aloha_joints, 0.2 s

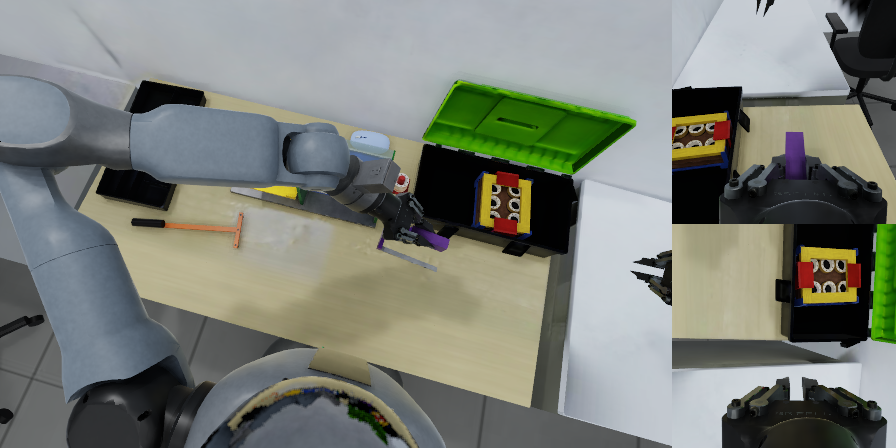R joints -62 -55 0 110 46 12 -32, 394 -477 271, 34 0 -94, 94 1 34, 14. L joints 130 53 -92 -112 -81 17 25, 361 -120 239, -7 -76 -65, -100 10 0, 20. Camera 124 8 948, 30 8 -95, 25 -97 0
[2.269, 0.919, -1.600, -1.954, -1.420, 0.292, 0.435, 0.19, -1.074, -0.964, -0.006, 1.928, 0.802, 0.213, -0.554, 0.13]

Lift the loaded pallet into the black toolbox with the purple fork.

[2.303, 0.847, -1.551, -1.988, -1.335, 0.209, 0.473, 0.00, -1.074, -0.964, -0.006, 1.928, 0.802, 0.213, -0.554, 0.14]
